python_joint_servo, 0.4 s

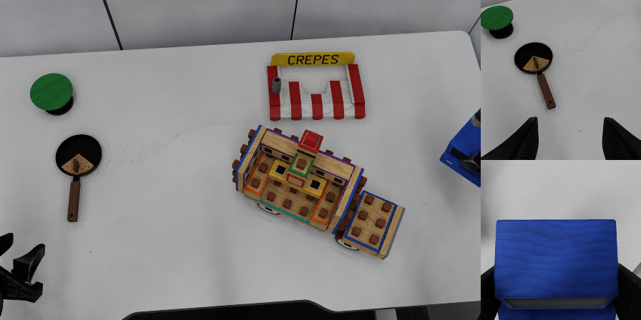R joints -31 93 -78 21 68 -81, 345 -420 214, 36 19 -91, 67 -73 12, 74. L joints 38 46 -28 -51 58 82, 224 296 207, 70 -27 -66, -37 -93 0, 46. Camera 24 -13 940, 40 -2 -92, -6 -100 0
right.servo_j([-0.538, 1.623, -1.366, 0.374, 1.178, -1.413])
right.gripper.move(0.074)
left.servo_j([0.668, 0.804, -0.490, -0.897, 1.015, 1.431])
left.gripper.move(0.046)

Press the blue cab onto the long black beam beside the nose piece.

right.servo_j([-0.460, 1.539, -1.202, 0.459, 1.128, -1.511])
right.gripper.move(0.033)
left.servo_j([0.677, 0.819, -0.492, -0.898, 1.020, 1.441])
